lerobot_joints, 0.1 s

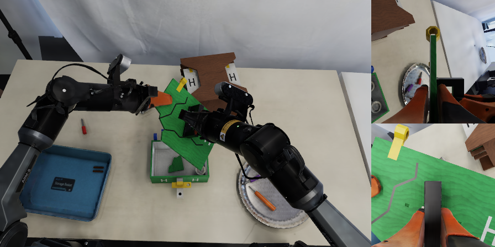R joints 36 79 -79 1 50 53, 294 -44 347, 57 45 -68, -2 -83 -56, 14. L joints -16 89 -84 -59 61 8, 337 37 364, 29 -83 -47, -27 -54 80, 6. Camera 7 -12 878, 46 -1 -89, 3 -100 2
{"right_j1.pos": 35.8, "right_j2.pos": 78.8, "right_j3.pos": -79.4, "right_j4.pos": 0.5, "right_j5.pos": 50.0, "right_j6.pos": 52.7, "right_grip.pos": 14, "left_j1.pos": -16.3, "left_j2.pos": 89.1, "left_j3.pos": -84.3, "left_j4.pos": -58.9, "left_j5.pos": 60.8, "left_j6.pos": 7.9, "left_grip.pos": 6}

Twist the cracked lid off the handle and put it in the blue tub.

{"right_j1.pos": 37.7, "right_j2.pos": 81.2, "right_j3.pos": -84.1, "right_j4.pos": -3.7, "right_j5.pos": 55.7, "right_j6.pos": 68.2, "right_grip.pos": 0, "left_j1.pos": -16.3, "left_j2.pos": 89.1, "left_j3.pos": -84.3, "left_j4.pos": -58.9, "left_j5.pos": 60.8, "left_j6.pos": 7.9, "left_grip.pos": 0}
